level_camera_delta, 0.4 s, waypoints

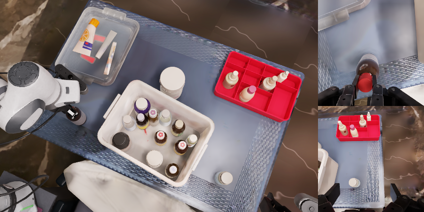R 307 719 -52, 18 88 44, 91 2 -42, 88. L -317 968 242, 0 100 0, 77 0 -63, 25. Camera 1113, 0 97 26, 100 0 0

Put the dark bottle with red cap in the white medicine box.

L502481501500500499475
